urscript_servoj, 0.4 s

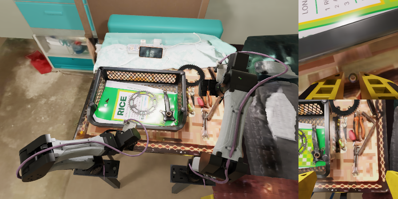R joints -12 77 98 -82 -5 -11, 278 -276 304, 49 -2 -87, 0 -100 2, 94. L joints -60 57 16 -23 -24 -38, 159 89 19, 56 -15 -82, -27 -96 -1, 20. Camera -167 -31 922, 53 3 -85, 7 -100 1
servoj([-0.2074, 1.3410, 1.7098, -1.4366, -0.0833, -0.1921]) # right
rq_move(0) # right
servoj([-1.0436, 0.9927, 0.2837, -0.3963, -0.4176, -0.6718]) # left
rq_move(202) # left

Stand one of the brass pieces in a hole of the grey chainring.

servoj([-1.0505, 1.0064, 0.2693, -0.3598, -0.4214, -0.6764]) # left
rq_move(203) # left
